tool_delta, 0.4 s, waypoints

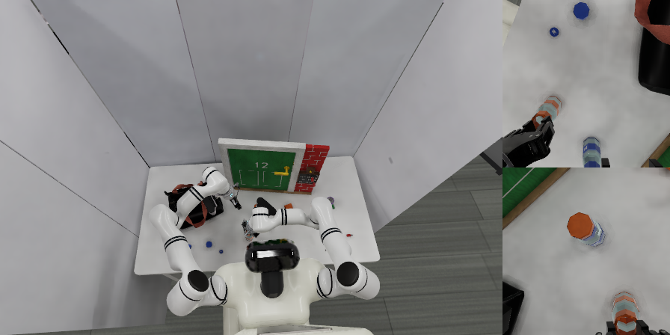R -37 1255 364, -16 98 14, 74 21 -63, 27. L -92 1169 474, 18 98 11, -49 0 87, 45. Camera 1371, -2 87 49, 100 2 0

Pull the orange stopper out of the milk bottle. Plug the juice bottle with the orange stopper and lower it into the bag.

R521493462503496527529 L500500500500500500499
